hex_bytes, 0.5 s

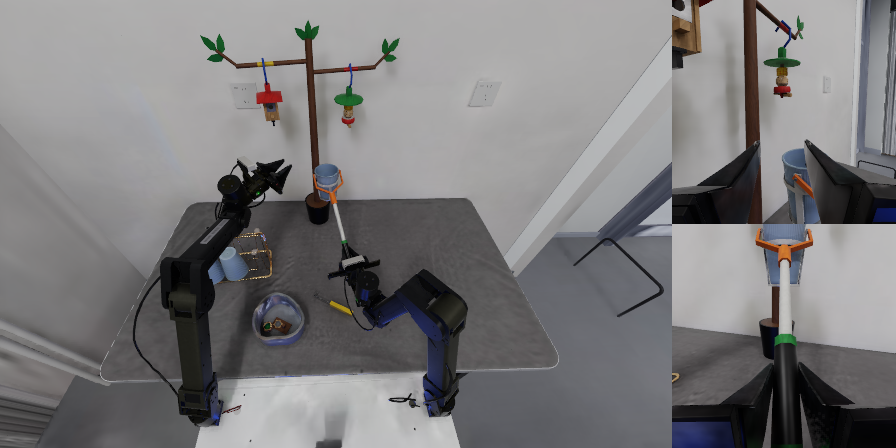R 40 718 543, -29 1 96, 96 -2 29, 20. L -159 482 704, 70 -24 67, 69 -2 -73, 39. Camera 880, 0 73 68, 100 -1 0

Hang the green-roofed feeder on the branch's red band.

6B280A5AAB3E6A37BDFFF80080080080080080094A
